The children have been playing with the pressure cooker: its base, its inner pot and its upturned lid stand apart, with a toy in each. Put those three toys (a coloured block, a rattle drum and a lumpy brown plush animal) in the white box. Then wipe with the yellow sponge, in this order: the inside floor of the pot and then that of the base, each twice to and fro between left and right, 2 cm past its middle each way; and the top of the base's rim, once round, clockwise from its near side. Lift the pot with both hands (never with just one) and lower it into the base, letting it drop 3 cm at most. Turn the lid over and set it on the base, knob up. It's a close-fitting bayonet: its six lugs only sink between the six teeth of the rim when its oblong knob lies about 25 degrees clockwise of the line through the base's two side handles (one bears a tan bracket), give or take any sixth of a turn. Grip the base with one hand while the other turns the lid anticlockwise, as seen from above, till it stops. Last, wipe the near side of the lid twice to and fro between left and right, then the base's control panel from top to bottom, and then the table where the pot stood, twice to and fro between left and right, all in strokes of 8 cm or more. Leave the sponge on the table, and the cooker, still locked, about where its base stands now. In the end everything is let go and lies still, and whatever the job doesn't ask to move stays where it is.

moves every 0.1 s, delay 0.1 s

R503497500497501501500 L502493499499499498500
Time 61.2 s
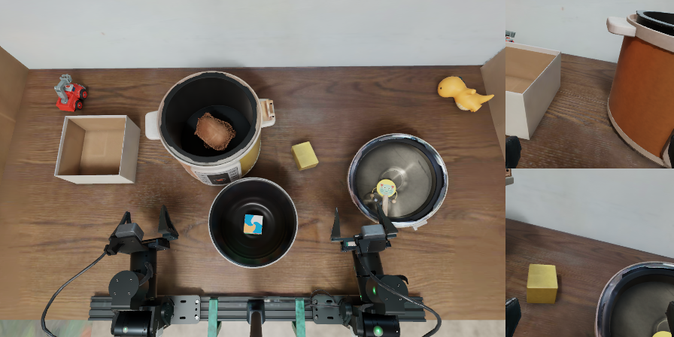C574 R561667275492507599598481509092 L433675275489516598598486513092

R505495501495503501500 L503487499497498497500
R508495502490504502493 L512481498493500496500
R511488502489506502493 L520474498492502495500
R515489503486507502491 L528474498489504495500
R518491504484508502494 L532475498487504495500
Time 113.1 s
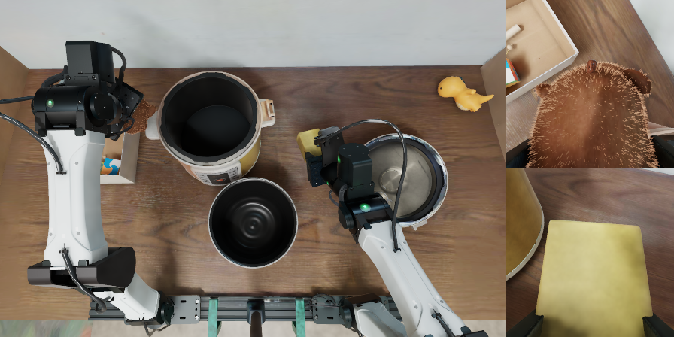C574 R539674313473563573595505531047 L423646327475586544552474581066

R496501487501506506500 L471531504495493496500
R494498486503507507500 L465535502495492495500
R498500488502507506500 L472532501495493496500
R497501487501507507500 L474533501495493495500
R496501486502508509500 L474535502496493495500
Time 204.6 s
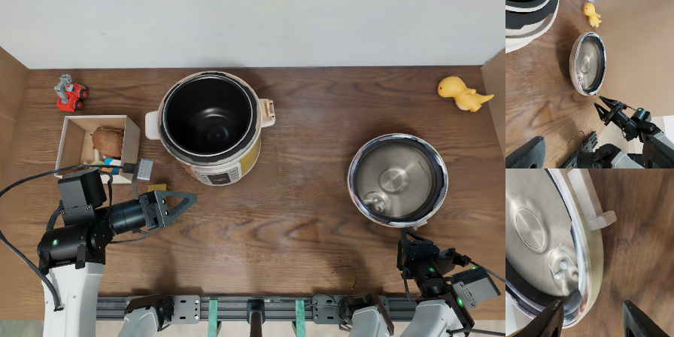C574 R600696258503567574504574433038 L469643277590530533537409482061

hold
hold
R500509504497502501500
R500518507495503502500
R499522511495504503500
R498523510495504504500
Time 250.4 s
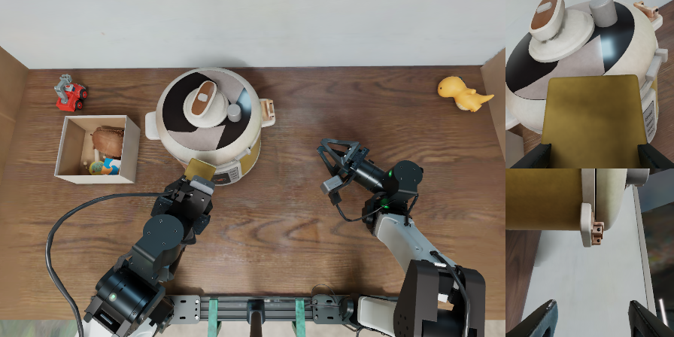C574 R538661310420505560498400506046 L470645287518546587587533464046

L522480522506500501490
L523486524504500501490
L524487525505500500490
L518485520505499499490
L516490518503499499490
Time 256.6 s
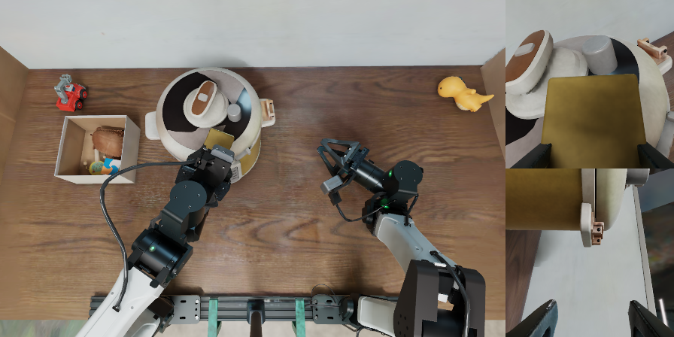C574 R538661310420505560498400506046 L481647304520537591589532467046

L527501491497507502490
L509504484499510494490
L495508478500513487490
L495508478500513487490
L485506482499510484490
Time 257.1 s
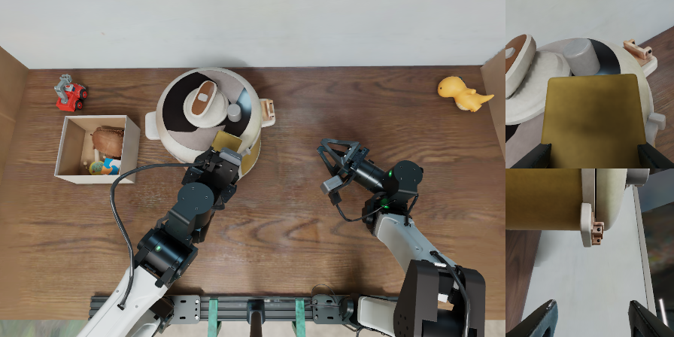C574 R538661310420505560498400506046 L482648302526536590588530463046

L478503487498508480490
L481502489498506483490
L479502494496504483490
L476500498495505481490
L476499499494503483490
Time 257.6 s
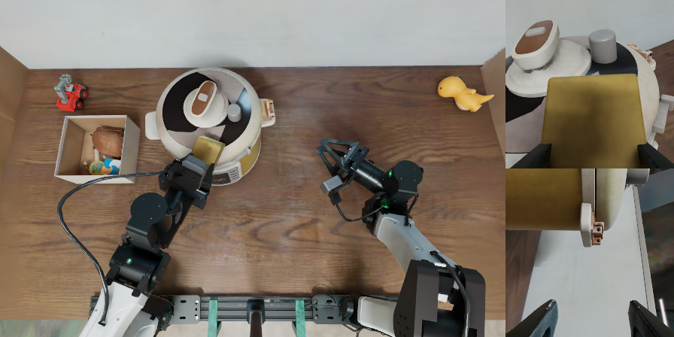C574 R538661310420505560498400506046 L471648300538529588590512458046

L477497503494502484490
L478492508495501485490
L476488511496501485490
L481486510498499490490
L485488508499497495490
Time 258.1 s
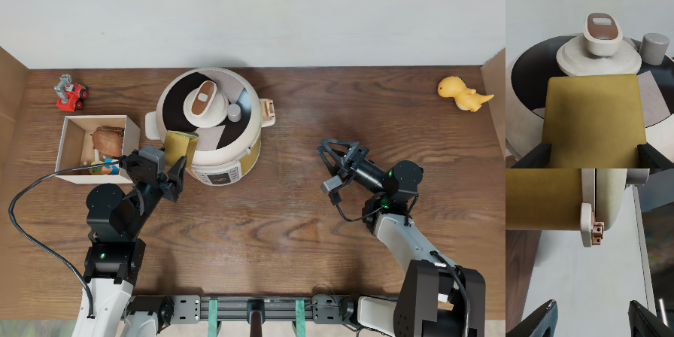C574 R538661310420505560498400506046 L457648304540528588592492461046

L506496499503497505490
L522502491506497513490
L524503489506497514490
L533497489506500515490
L541491491505502516490
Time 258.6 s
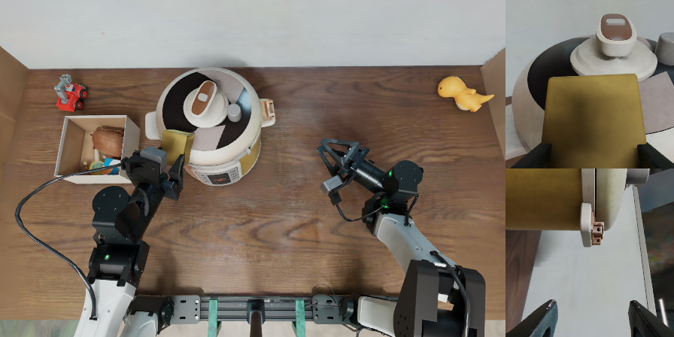C574 R538661310420505560498400506046 L457648304530527592595502468046

L543488491504503515490
L546488494502503515490
L548487497501503516490
L545487499500503514490
L544490501498502514490
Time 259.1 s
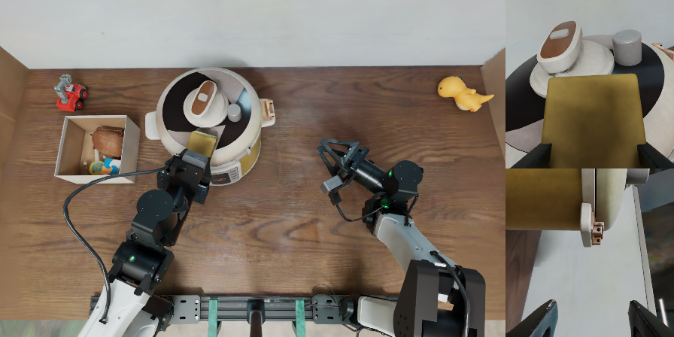C574 R538661310420505560498400506046 L472647302525531592592522468046

L547493502497502514490
L544493502497503511490
L531493500498502506490
L522493498499502503490
L520484491500504498490
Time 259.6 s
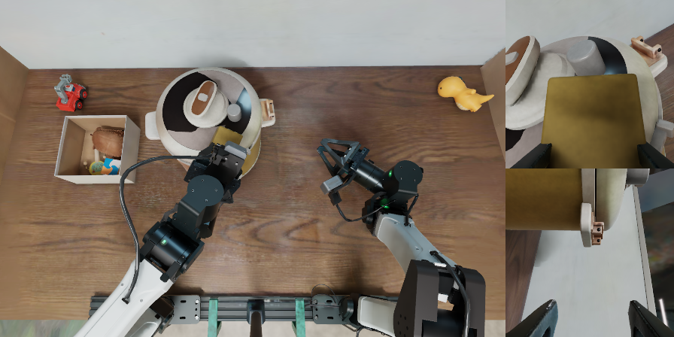C574 R538661310420505560498400506046 L484647305517540590587536468046

L521475485500506495490
L520471475499513494490
L519466468499518493490
L514472460498522492490
L510479457497524490490
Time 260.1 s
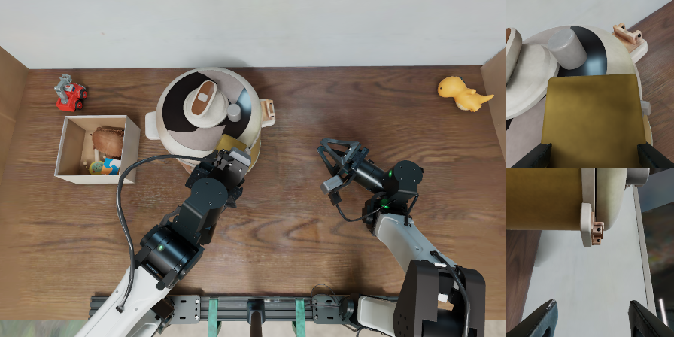C574 R538661310420505560498400506046 L485648299522548585584535458046

L508482465498521491490
L505493463495521491490
L504499460493523491490
L499505458490523489490
L498505461490523487490
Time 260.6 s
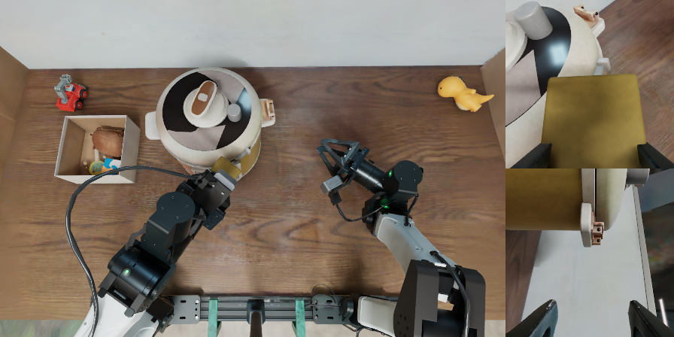C574 R538661310420505560498400506046 L481651287540556573576524440046

L505499470494519489490
L506504477494517489490
L502507481494514490490
L498511483493511491490
L505501485497511492490
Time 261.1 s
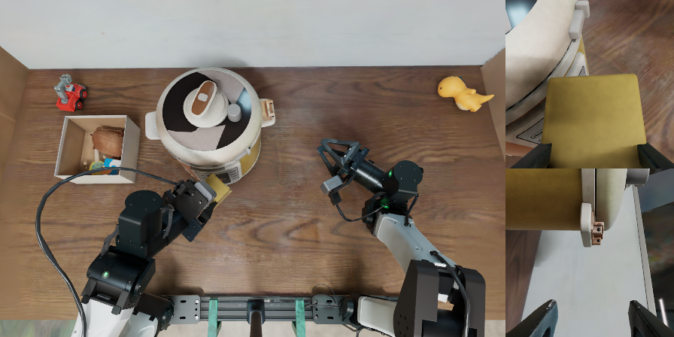C574 R538661310420505560498400506046 L474660280553562558571506430046

L507498490500509493490
L507499494501508494490
L505501497501506495490
L506498498503505496490
L506495498503505496490
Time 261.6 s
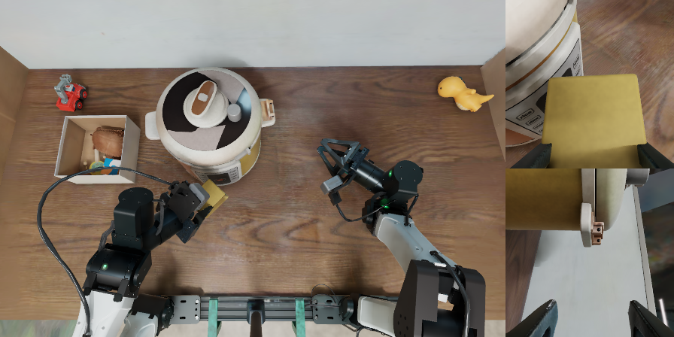C574 R538661310420505560498400506046 L472667279557564552569498428046

L506493498503505496490
L506493499504505497490
L507493498504505497490
L507493498504504497490
L507491498504504496490
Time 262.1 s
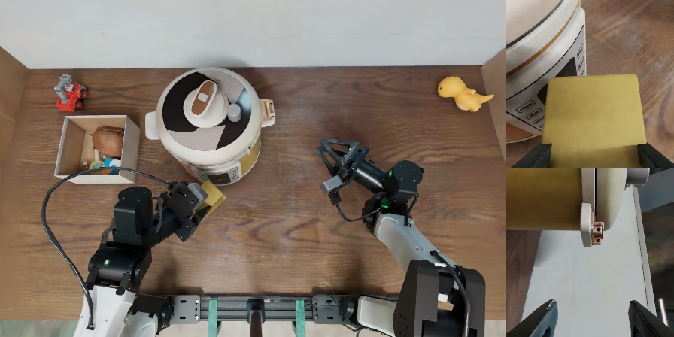C574 R538661310420505560498400506046 L470670279557564552569497428046

L508489498504504496490
L509487498504505497490
L510486498504505497490
L510486498504505497490
L510484498504505497490
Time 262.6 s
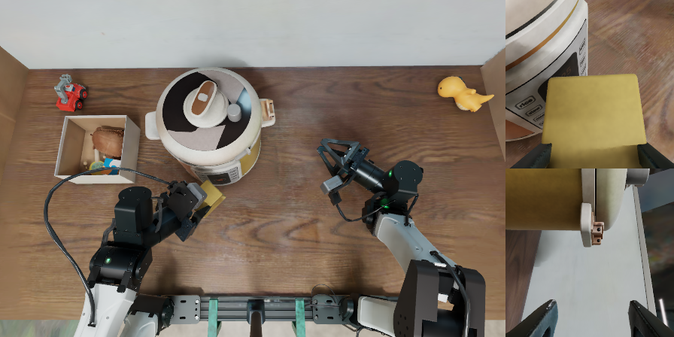C574 R538661310420505560498400506046 L470671280557564551569496428046

L508485498504504497490
L507486499504503498490
L505487500504502498490
L504490501503501499490
L502494501
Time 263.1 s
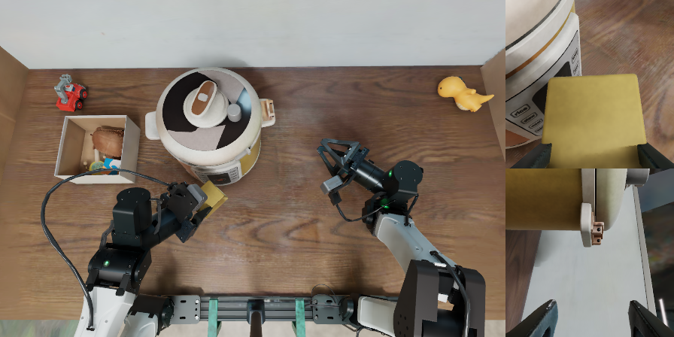C574 R538661310420505560498400506046 L472669279560562551567496426046

L501497501
hold
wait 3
L502504504
L504508507498500500490
L501514511497500501490
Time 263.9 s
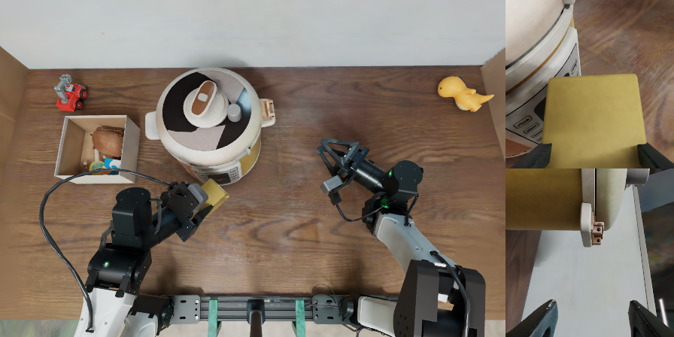C574 R538661310420505560498400506046 L473667280561559552566499425046

L497518514496499501490
L496520514
L495524512
L494532507496499501490
L493542501495499501490
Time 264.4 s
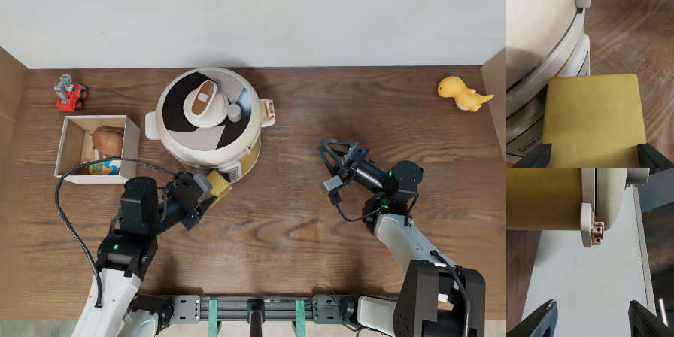C574 R538661310420505560498400506046 L474670286562558552565498424046

L491550501495498502490
L488554500494496504490
L486556499493495505490
L484557499493494506490
L483555498494493506490
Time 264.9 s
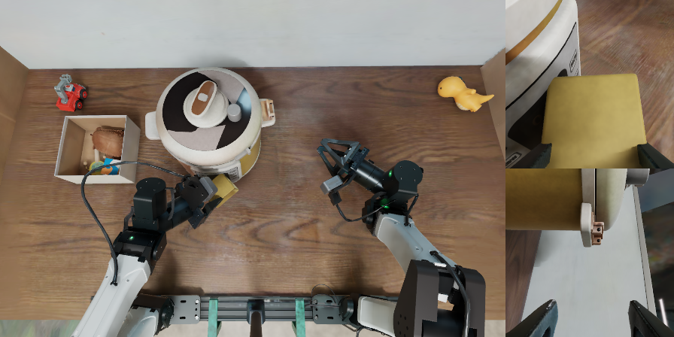C574 R538661310420505560498400506046 L477682287567556549561496421046

L482552498494493506490
L482545498494492506490
L482540498494492506490
L482536498495492506490
L482534498495492506490
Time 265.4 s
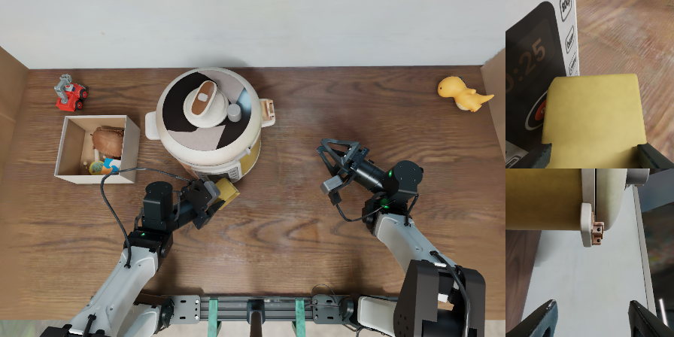C574 R538661310420505560498400506046 L477693287568556548560496420046

L482532498495492506490
L482530498495492506490
L482529499496492506490
L482529499497492506490
L482528500497492506490
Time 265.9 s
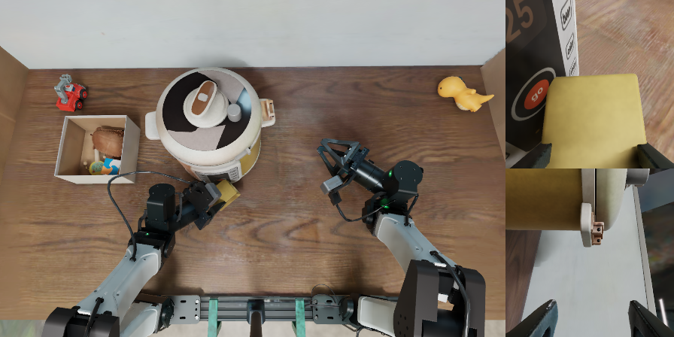C574 R538661310420505560498400506046 L477697287568555548560496420046

L481525500496492507490
L481522500495491507490
L481519500496492507490
L481519500496492506490
L481519500496492506490
L481519500496492507490
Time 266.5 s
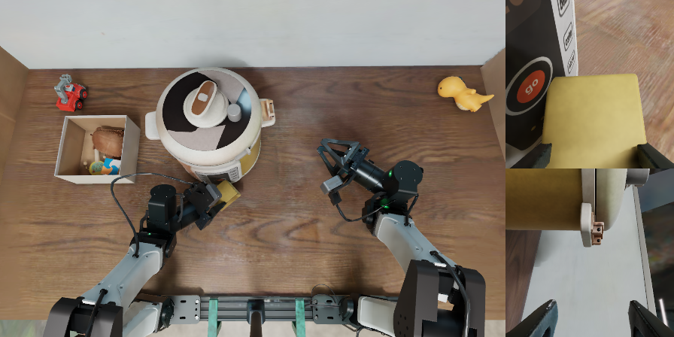C574 R538661310420505560498400506046 L477699287568555548560496420046

L483516500497492506490
L487512501498493505490
L490508502499495504490
L494503503500497503490
L497500503
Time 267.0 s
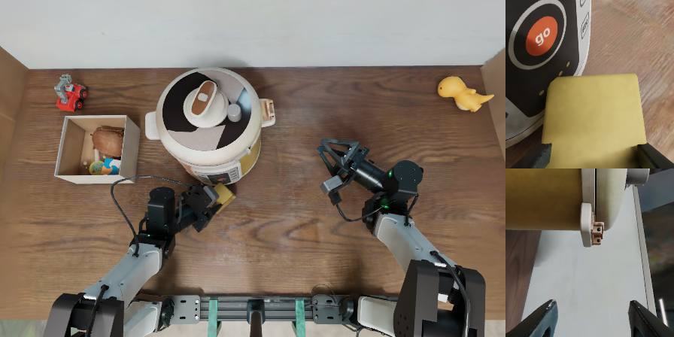C574 R538661310420505560498400506046 L474704286563560549564496424046

L497499503
L498499503
L498499503
L498498503
L498499503
L498498503
L499498503
L499498503
L499498503
L498497496500496500490
L497496489499493501490
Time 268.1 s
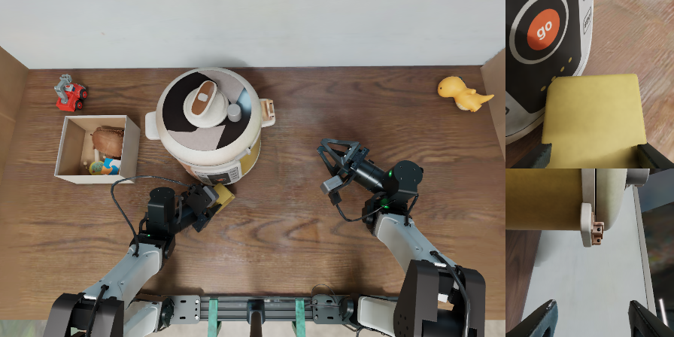C574 R538661310420505560498400506046 L473704286562561550565496424046

L499495485498489501490
L506494482496488499490
L515496481494487497490
L520498480492487496490
L525498482492485493490
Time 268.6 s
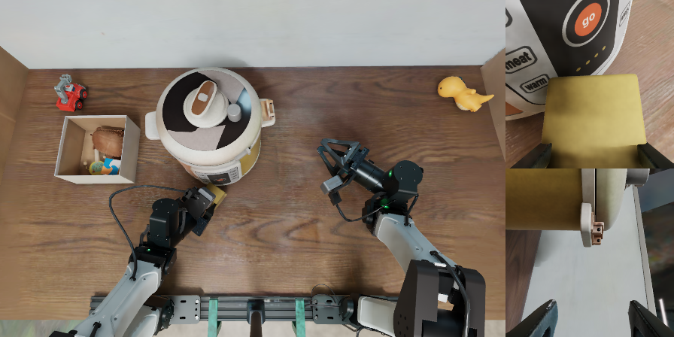C574 R538661310420505560498400506046 L469702285543565563581504441046

L527495485492484492490
L528497484492482491490
L528495487494481491490
L529493489496480490490
L529496487496480490490
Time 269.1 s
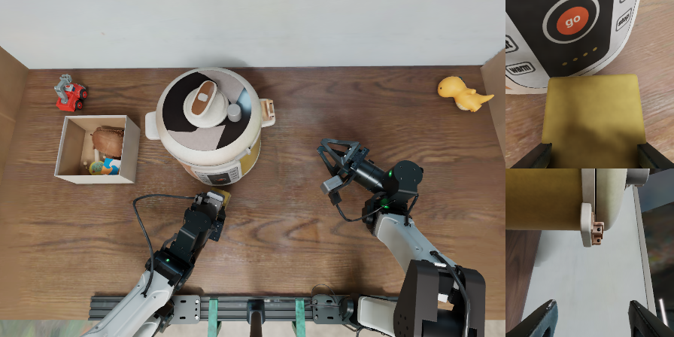C574 R538661310420505560498400506046 L474700282523567570594504465046

L528503484495481491490
L528507482496482492490
L526512481496485493490
L525516481495489494490
L519520482494494494490
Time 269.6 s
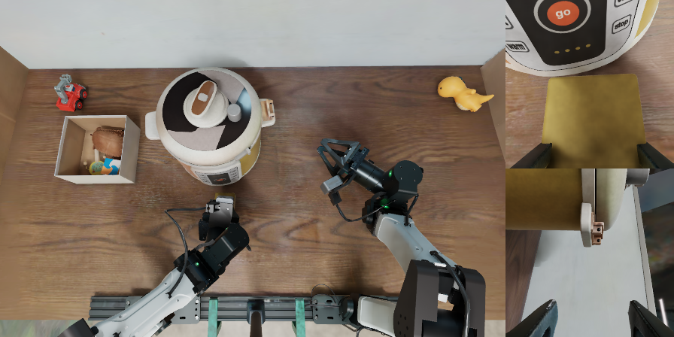C574 R538661310420505560498400506046 L479701279502566575600505493046

L516521483494499494490
L515521483493503494490
L515522482492505495490
L513524480491507496490
L513525479490508497490
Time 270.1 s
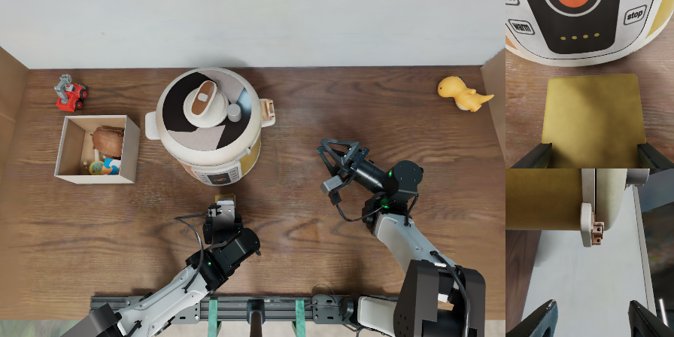C574 R538661310420505560498400506046 L479703279496564577600503503046

L513527480490508497490
L515527481490509496490
L514527481489509496490
L513524480489510497490
L513522480489510497490
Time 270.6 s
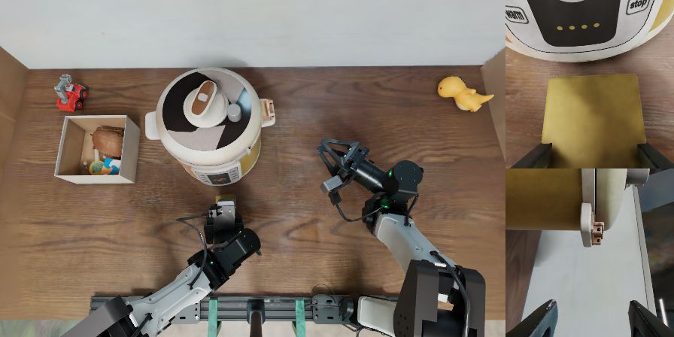C574 R538661310420505560498400506046 L480706279496563577600502504046

L514521480489510497490
L514520480489510497490
L514520480489510497490
L514520480489510497490
L514518482490509496490
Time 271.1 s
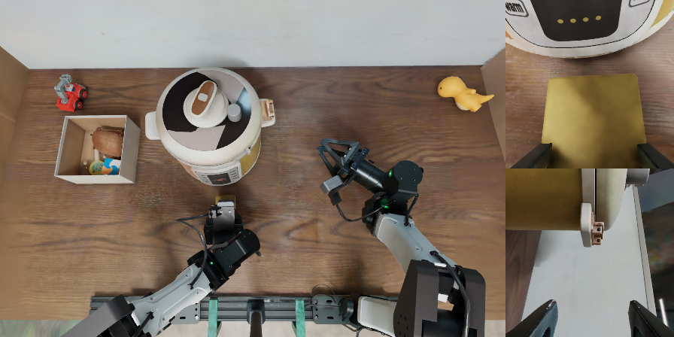C574 R538661310420505560498400506046 L479707278496564576600503503046

L513513486491507496490
L511511489492506496490
L509510491493505497490
L507508492494504498490
L506507493495503498490
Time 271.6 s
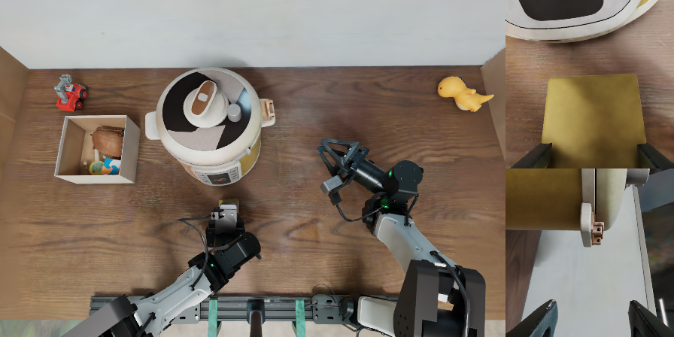C574 R538661310420505560498400506046 L481709276500567574600502499046

L506507493495503498490
L506507494495503498490
L506506494496503498490
L506506494496504499490
L505506494496504499490
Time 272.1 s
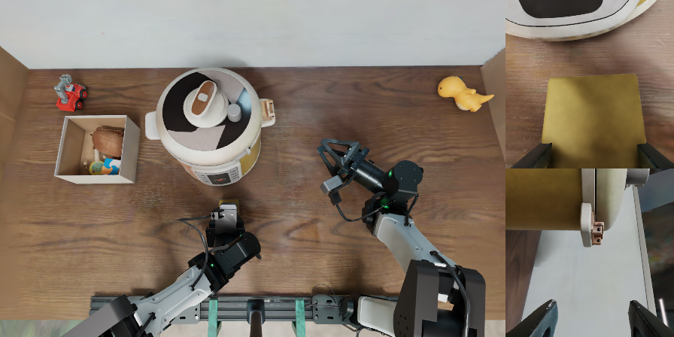C574 R538661310420505560498400506046 L481709276500567574600500499046

L505506494496504499490
L505506494496503499490
L505506494496503499490
L505506494496503499490
L505506494496504499490
L505506495496503499490
L504506495496503500490
L504506495496503500490
L504506495496503499490
L505505495496503499490
L504505495496503499490
L505505495497503499490
L505505495497503499490
L504506495496503500490
L504506495496503500490
L504505495497503499490
L504505496497503499490
L503506495496503500490
L509496500498502498490
L514486505500500495490
L529486504501499495490
L540488504503497495490
L547490504504496495490
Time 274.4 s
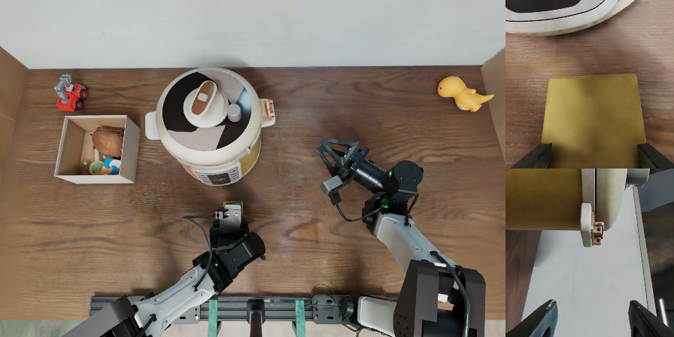C574 R538661310420505560498400506046 L486709274502570571600500497046

L546492503504495495490
L537491504504496495490
L538492504504496494490
L540493504504496495490
L538493504504496495490
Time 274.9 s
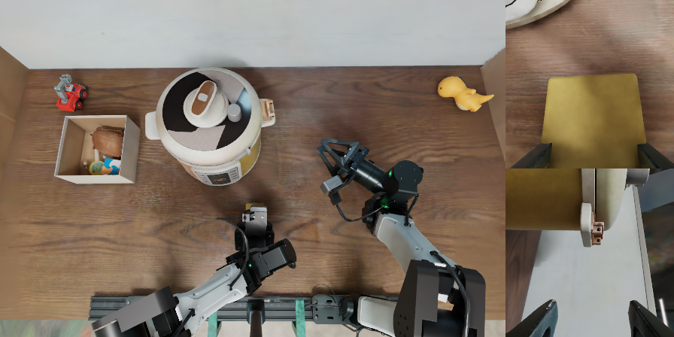C574 R538661310420505560498400506046 L502709273502570572600500497046

L541494502503497495490
L543495500502498497490
L534495501502499496490
L521496501502499497490
L508497501501499499490
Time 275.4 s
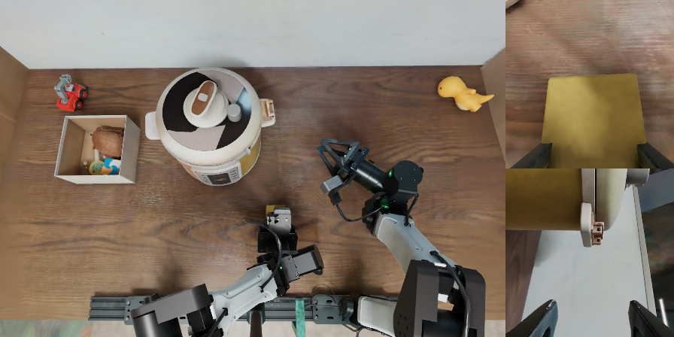C574 R538661310420505560498400506046 L516709272502569572600500497046

L492499502500500499490
L477501503500501499490
L470503503
L459503504498501503490
L450504508499499504490
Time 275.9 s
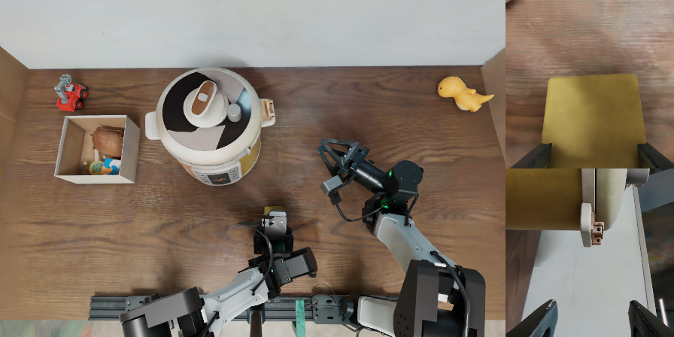C574 R538661310420505560498400506046 L513709270508569572600494494046

L451504509499498506490
L448505510500498507490
L444506510501498508490
L447506510501497508490
L445505511502496509490
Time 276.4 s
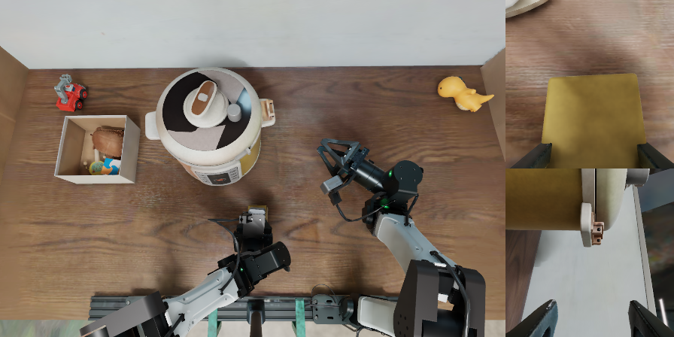C574 R538661310420505560498400506046 L501709271512570570599491492046

L442504512502495508490
L448504510502494508490
L459502509502493508490
L468499509502492507490
L486495509503491506490
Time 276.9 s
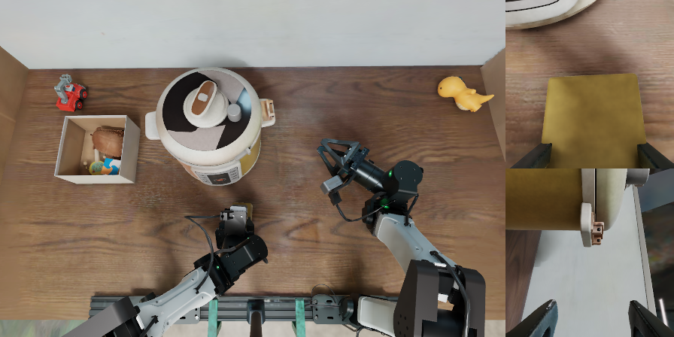C574 R538661310420505560498400506046 L490709273512570570599491492046

L503492509505491505490
L515490511507491503490
L527489510507492500490
L538489507506495497490
L538489505505496495490
